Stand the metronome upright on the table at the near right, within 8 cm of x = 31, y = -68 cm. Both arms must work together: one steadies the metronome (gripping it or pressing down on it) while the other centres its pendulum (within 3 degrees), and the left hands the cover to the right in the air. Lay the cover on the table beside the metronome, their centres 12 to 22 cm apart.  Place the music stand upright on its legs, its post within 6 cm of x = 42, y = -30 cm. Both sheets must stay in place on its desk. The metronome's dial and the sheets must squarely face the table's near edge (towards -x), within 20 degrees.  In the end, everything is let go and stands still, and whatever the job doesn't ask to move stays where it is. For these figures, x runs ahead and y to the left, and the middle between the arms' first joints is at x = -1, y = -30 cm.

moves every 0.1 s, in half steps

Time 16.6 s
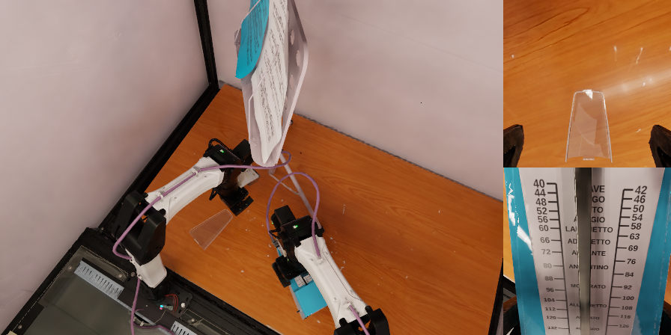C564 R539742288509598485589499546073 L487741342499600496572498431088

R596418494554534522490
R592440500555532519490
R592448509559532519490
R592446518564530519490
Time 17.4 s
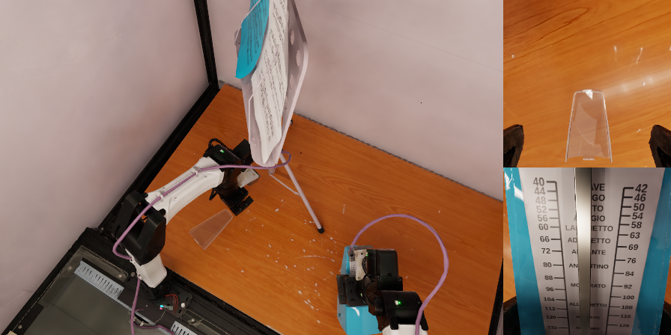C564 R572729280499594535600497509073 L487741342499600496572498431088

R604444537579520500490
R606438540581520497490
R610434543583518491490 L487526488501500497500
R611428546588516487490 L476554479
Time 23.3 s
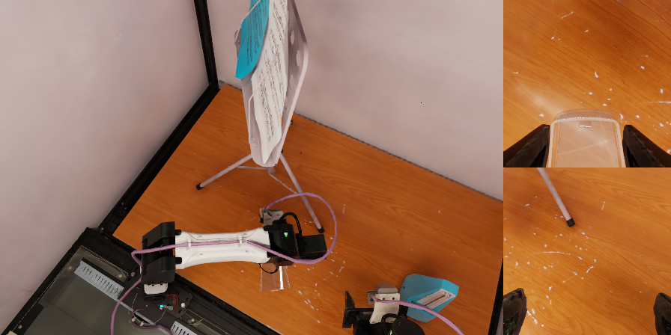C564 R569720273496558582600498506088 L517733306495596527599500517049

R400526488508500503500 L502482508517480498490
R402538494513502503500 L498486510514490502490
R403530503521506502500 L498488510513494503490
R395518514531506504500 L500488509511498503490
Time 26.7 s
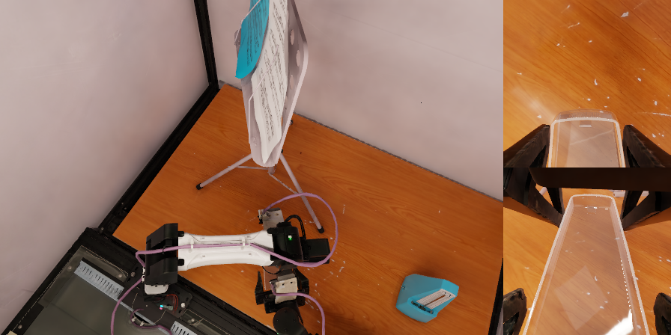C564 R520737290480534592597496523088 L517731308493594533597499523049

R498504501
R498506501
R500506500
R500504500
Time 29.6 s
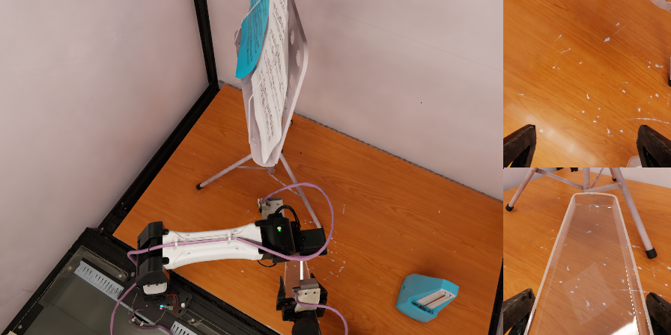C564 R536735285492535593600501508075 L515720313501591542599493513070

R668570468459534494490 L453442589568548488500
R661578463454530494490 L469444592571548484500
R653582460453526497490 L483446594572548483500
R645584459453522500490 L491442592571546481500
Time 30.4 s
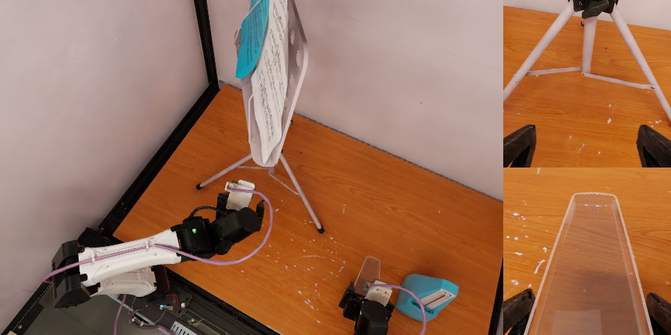C564 R582751280527561574595497468075 L502713333534558574593487467070

R499576498492492502490 L505422576571552477500
R491538509505490502490 L511414573570558475500
R489520514512490501490 L522402570563562474500
R491522509510492502490 L530394563558566473500
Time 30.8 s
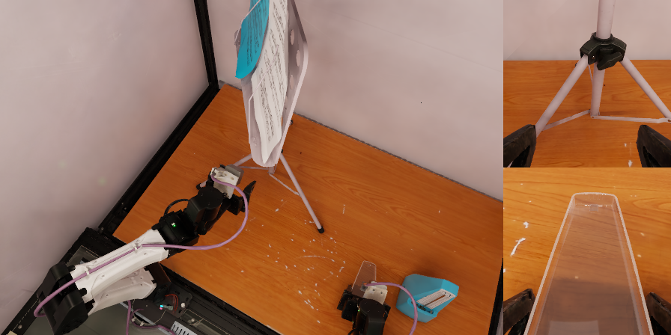C564 R583763279526566571595496469075 L497707348553534577584491446070

R490518503505492502490 L544380559549570473500
R491510500503492501490 L551382555541572475500
R491502500503492501490 L552378550536572475500
R490504498503494501490 L549364542536568473500
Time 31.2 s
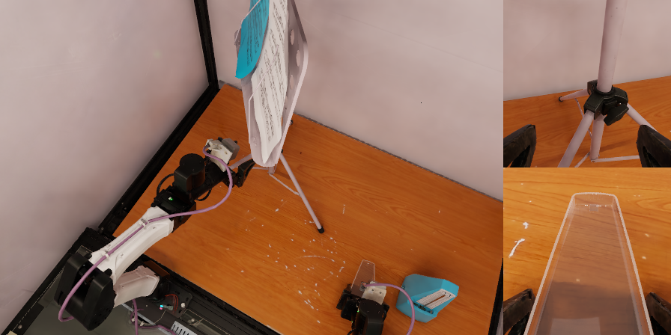C564 R583764280526565572595497469075 L499700361571524567570490429070

R491506496501494502490 L541378524533560476500
R490508494499494503490 L535398511530552480500
R492510493498494501490 L524424494524538485500
R493508495 L516446487521526489500
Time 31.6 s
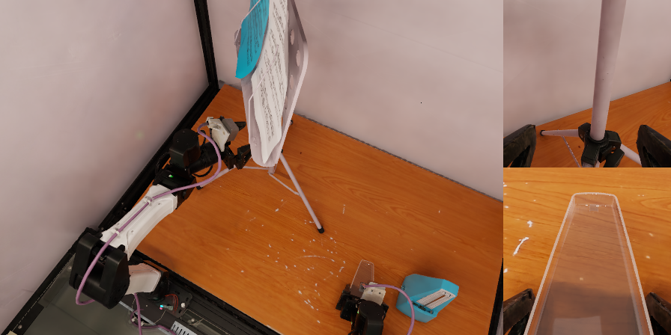C564 R582764280524564573596498471075 L503688367586512550551490415070

R495506496 L510456484519516493500
L504460487517510494500
L503462492515506494500
L501464493515506494500
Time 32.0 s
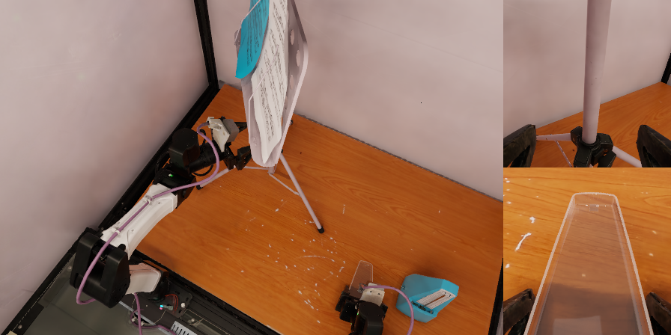C564 R582764279523564573596498472075 L504687365588510546547491412070

L500466496515504494500
L498474496512502496500
L497484499507500496500
L497492499
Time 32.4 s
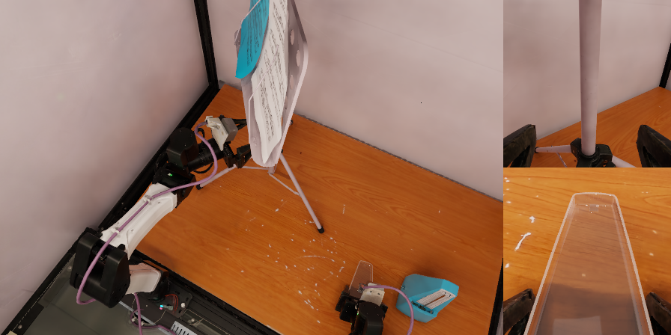C564 R582765279523564573596498472075 L504683365589505545545495411070

L497496499
hold
hold
hold
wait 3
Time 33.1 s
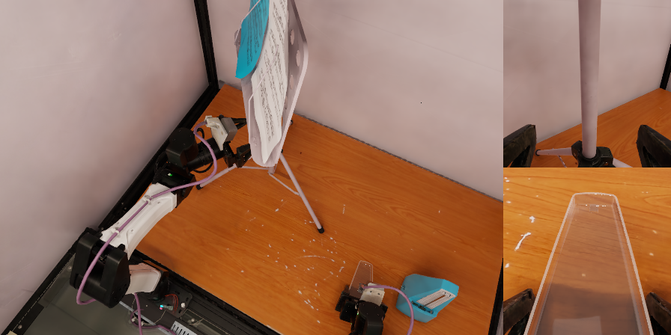C564 R582765279523564573596498472075 L504683365589504545545496411070

hold
L498506501
L499506503
L499508503
L501508502
L501508502
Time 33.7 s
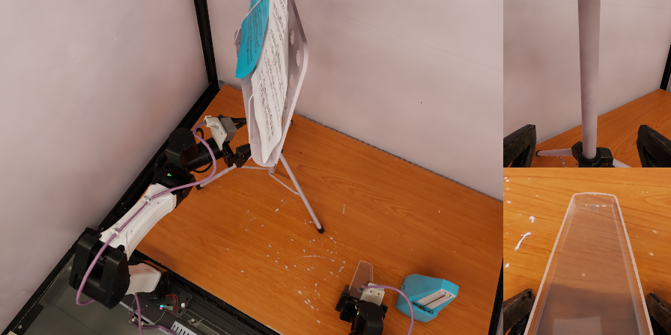C564 R582765279523564573596498472075 L504682365589504545545496411070

R502500499500500500515 L508508507496504502490
R500500500500500500515 L516508510496510502490
R498484496500500500514 L527506518496518502493
R495470491 L537506524498524501500
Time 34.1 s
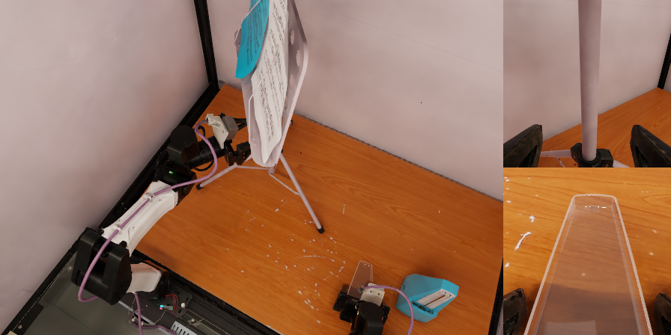C564 R582764279523564573596498472088 L505683366590505542543495410061

R494446483 L545502526498530501500
R491428478 L550500524500532500500
R494422467492506502500 L557494518502534499500
R499422458484508504500 L559494515504532498500
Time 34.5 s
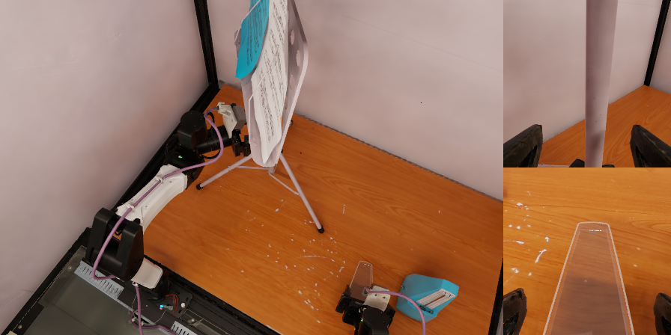C564 R581752277524560577596499471088 L512684372595506531532494405061

R514434439474516507500 L560494507504528498500
R524446425469520509500 L559496501504526498500
R531460416466524508500 L555494497504522498500
R534464417467524510500 L552494496504520498500
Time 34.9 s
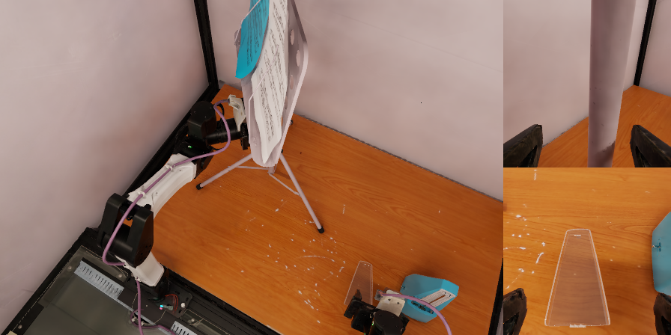C564 R584741272527564572594499465088 L517684374597505524524494403061

R526472428471520508500 L543496496502516499500
R520474438475516508500 L538500499502514499500
R507484456481510507500 L529502496500512500500
R501488470489506505500 L522504495500510500500
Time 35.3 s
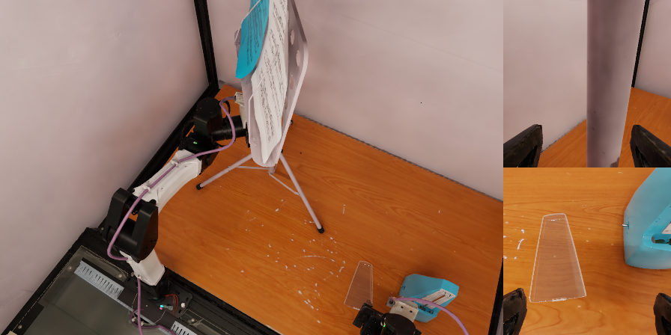C564 R588737264532572561590497457088 L521683375598505519520495402061

R497490481494502505500 L517504494500508500500
R497488490 L517504494500508500500
R497484495 L517504494500508500500
R496482497 L515504494500508500500
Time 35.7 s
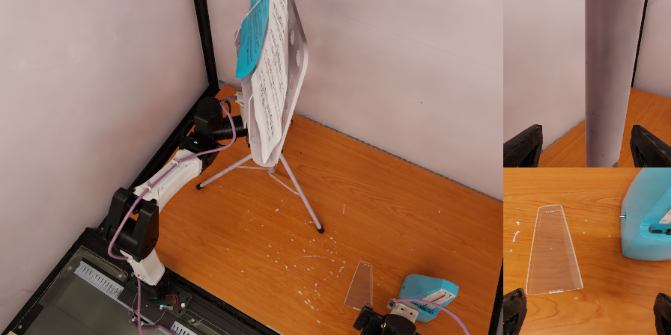C564 R588738262532575558590496456088 L521683374598505518519495402061

R497484499 L513504495500506500500
R497490499 L509502495
L504498498
L502496499
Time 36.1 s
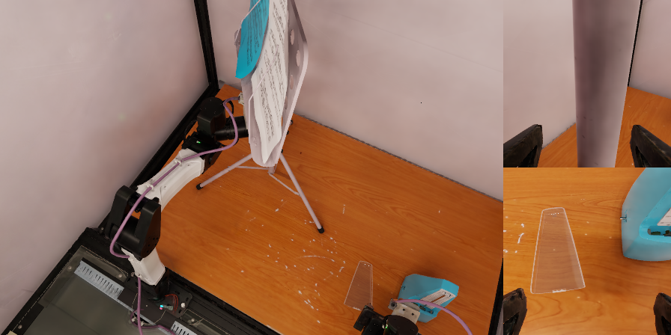C564 R587736262531575559590498456088 L523684374599505515516494401061

L501496502
hold
hold
hold
L500500496500500500460
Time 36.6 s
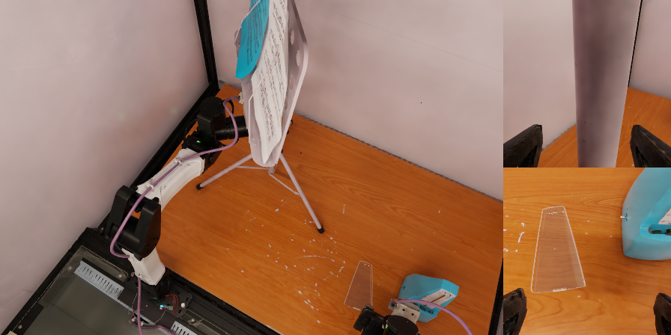C564 R587736262530575559590498456088 L523683374599505515516495401054

L501500488500500500460
L501500488500500500460
L499500494500496500478
L495500498498496501483
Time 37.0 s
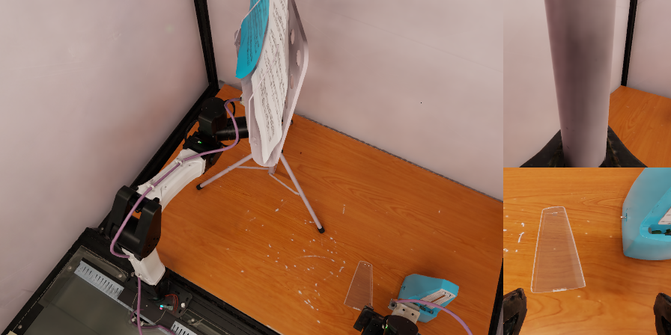C564 R587736262531575559590498456088 L524683372599505513514496401018

L495502498496496500483
L495490498496496500483
L495476498
L495458498
L495438498
L493438499496496500490
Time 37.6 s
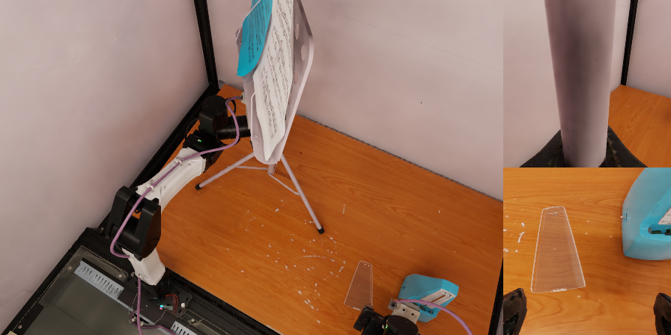C564 R587736262531575559590498456088 L524682373599506513514495401018

L492444497
L491452496503496496490
L490456494504496495490
L490456494504496494490
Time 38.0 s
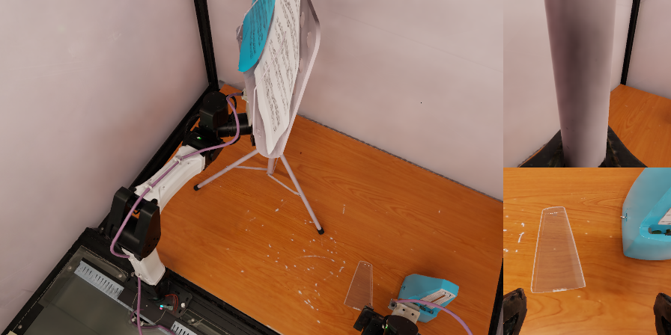C564 R587736262531575559590498456088 L524681373599508514514493401018

L490458494504498494490
L492458493504498495490
L492460493504498495490
L493464490506500495490
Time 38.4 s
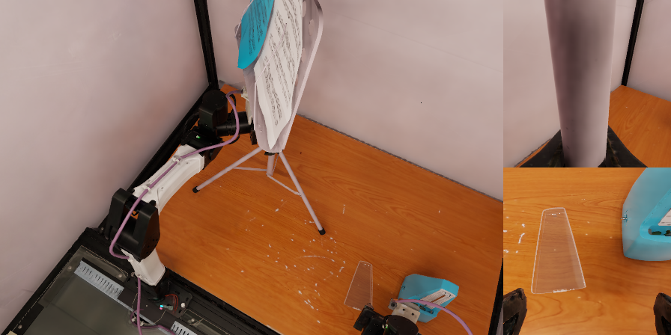C564 R587736262531575559590498456088 L524679373598508516516490402018

L495470491509500495490
L499476494512502494490
L500482496513502495490
L499484498516502496490
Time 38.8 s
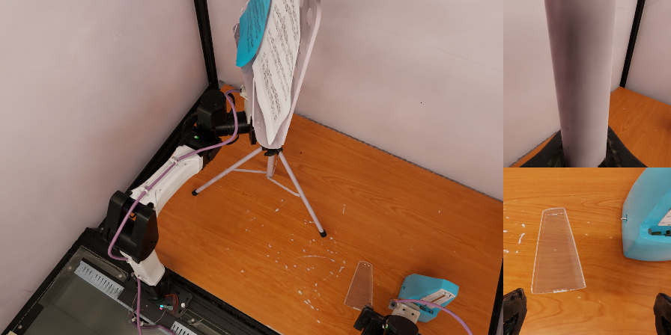C564 R587736262531575559590498456088 L524678373598508516517488402018

L501484497516502496490
L501484497513502495490
L501486497512502496490
L501492497508502498490
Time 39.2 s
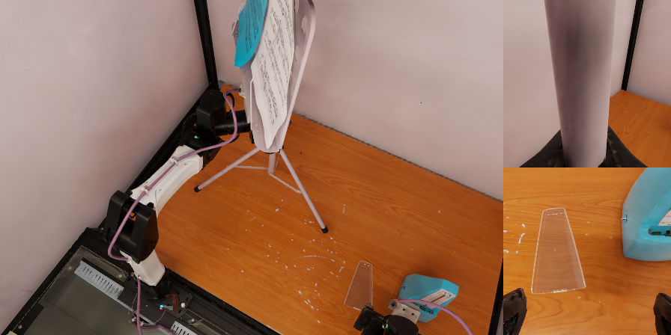C564 R587736262531575559590498456088 L524676373599505516516492402018

hold
L502504499
L500506500
L499506503
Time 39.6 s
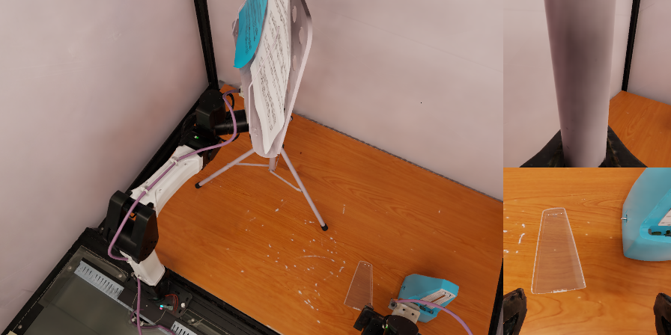C564 R587736262531575559590498456088 L524675372599504515515495401018

L499506503
L501506502
L500506500
L500506500
L499506503
L501506502
L504502498498496501490
L508498494498494501490
L516492487500484500490
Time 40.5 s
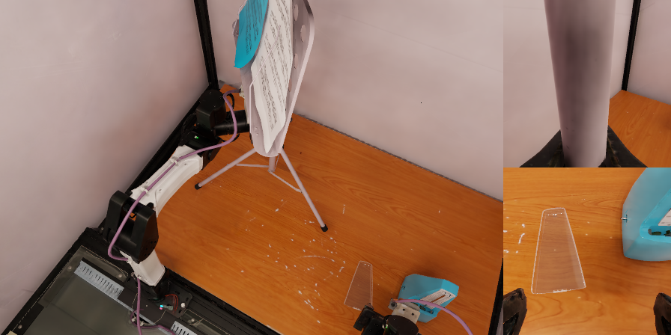C564 R587736262531575559590498456088 L524675372599505516516494401018

L524486481502476499490
L535482471504468498490
L539488467504460498490
L541498470502452499490
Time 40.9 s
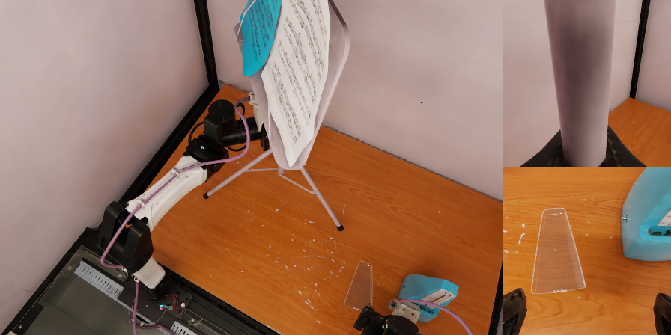C564 R587736262531575559590498456088 L531669364597502526526497403018

L543510478500442500490
L544520484498434501490
L543524487496430500490
L538526487496426500490
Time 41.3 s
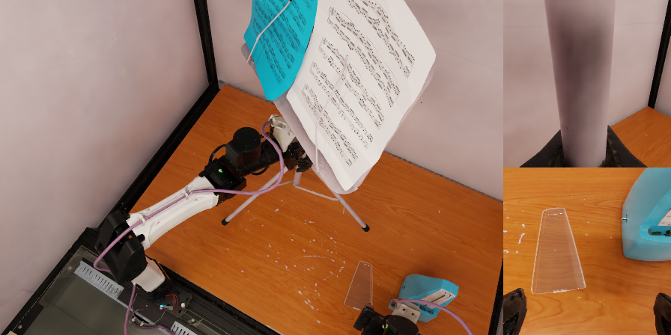C564 R587736262531575559590498456088 L541669356590502543543497410018

L533524490496424500490
L528526493498422501490
L528530497498424501490
L530534502499428503490
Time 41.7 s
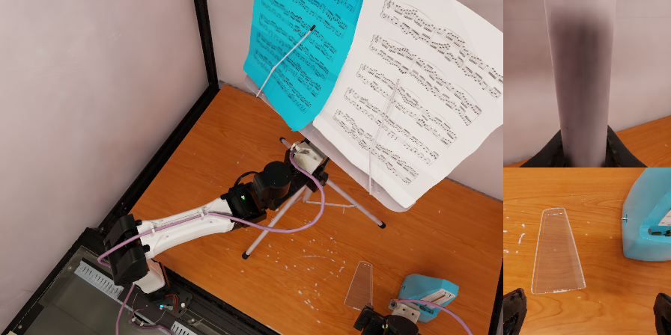C564 R587736262531575559590498456088 L550672347573505568568497427018

L529536503499432503490
L521532502501438502490
L516526501502444499490
L509524504502456499490
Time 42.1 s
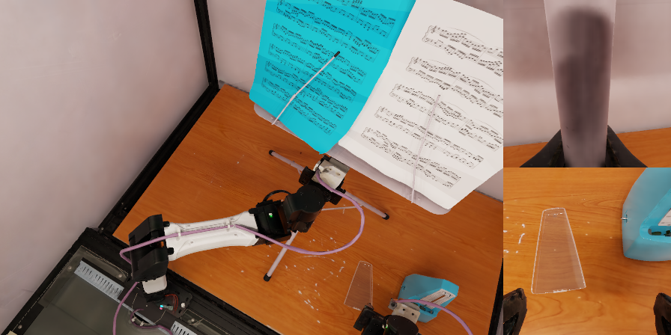C564 R587736262531575559590498456088 L556676344556507583583500444018

L504524507503464496490
L499526512503474496490
L499528512502482495490
L503532510502488495490
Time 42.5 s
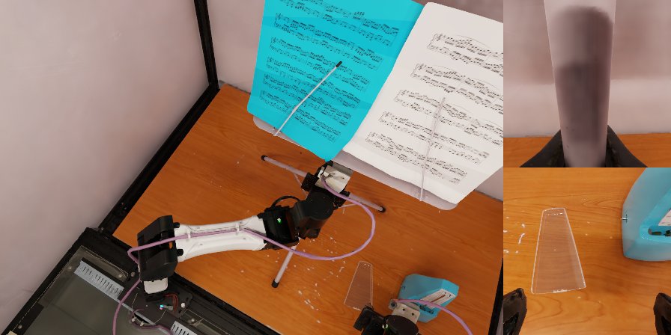C564 R587736262531575559590498456088 L555678344547507588588501453018

L506538508502492495490
L510548506501494497490
L510560506501494502490
L512564505498494505490
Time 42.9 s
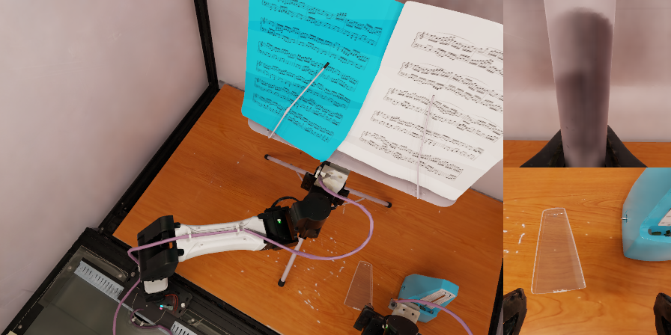C564 R587736262531575559590498456088 L554677345546503589589497454018

L512564505499496507490
L513558504497496508490
L513554503499496507490
L513552503499496507490
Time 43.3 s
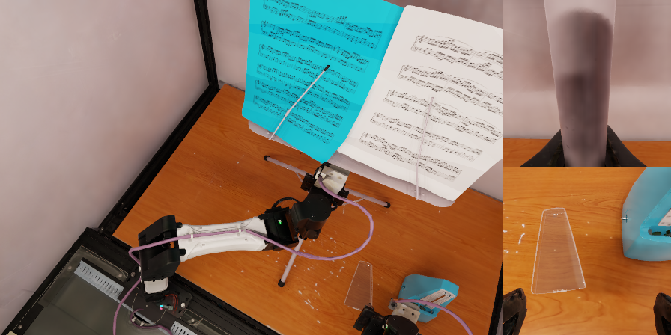C564 R587736262531575559590498456088 L555678345545504589589497455018

L513550503499496507490
L510548502499498507490
L507538501499500507490
L502516499
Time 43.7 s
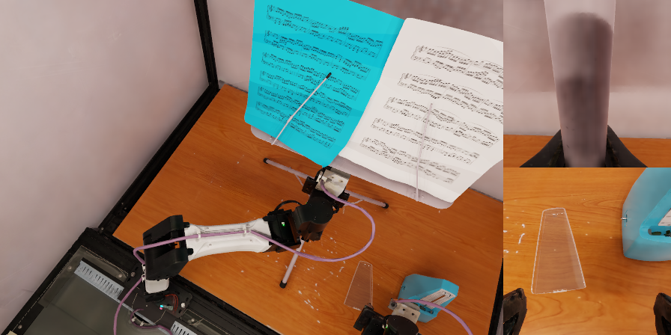C564 R587736262531575559590498456088 L556683345544504590590498456018

L502514499
L502514499
L502514499
L502514499498500505490
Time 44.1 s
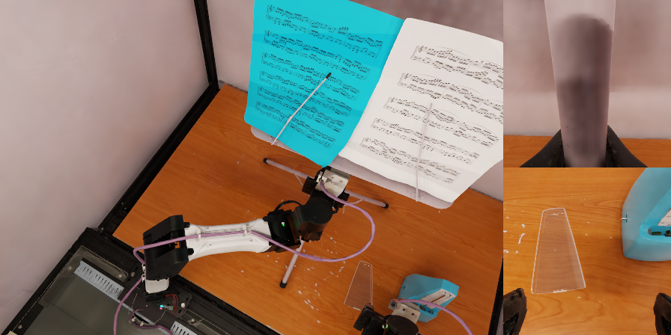C564 R587736262531575559590498456088 L556683345544504590590498456018

L502514499498500505490
L502514499498500505490
L502514499498500505490
L502514499498500505490
L502514499498500505490
L502514499
L502514499498500505540
L502514499498500505540
L503514501498500505540
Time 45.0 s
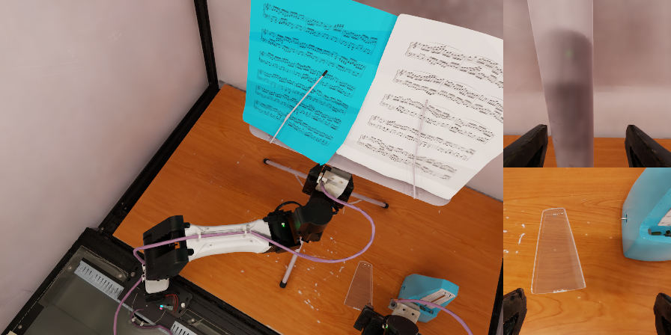C564 R587736262531575559590498456088 L556683345544504590590498456056

L502512504498500505512
L500510504498500505507
L500510504
L498510505
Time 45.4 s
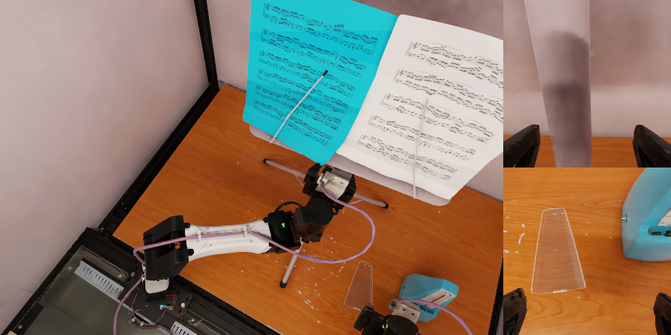C564 R587736262531575559590498456088 L556683344544504590590498456064

L500510504
L499506503
L489504474
L475502447
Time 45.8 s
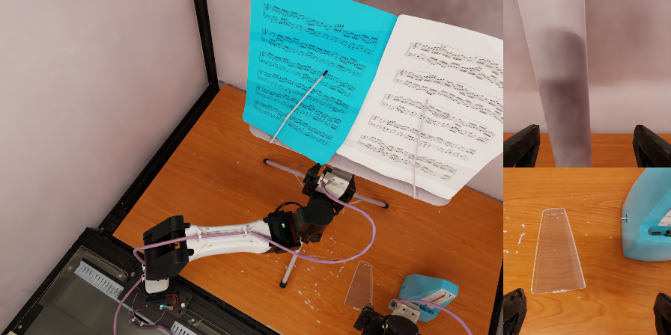C564 R587736262531575559590498456088 L556686344544506590590501456064

L450502411498504501500
L428480382499510494500
L400460385495526489500
L386458401490538485500
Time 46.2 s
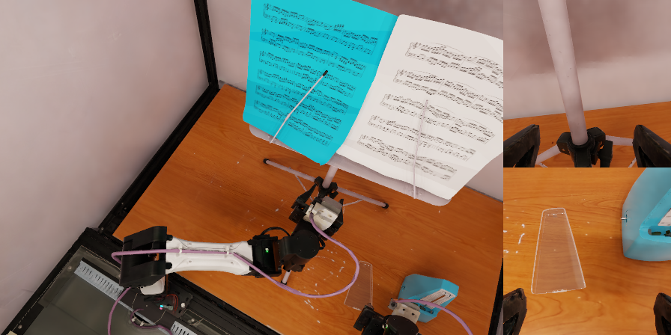C564 R587736262531575559590498456088 L547691326552511585585506447064

L394472429487544488500
L414490441486546494500
L448502448487542497500
L467514454489538501500
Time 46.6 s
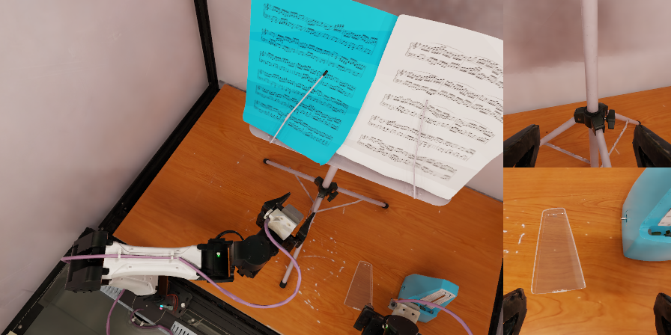C564 R587736262531575559590498456088 L531688318567513573574500432064

L486512469492526502500
L496506479494516501500
L501496488496510497500
L500492491497506495500
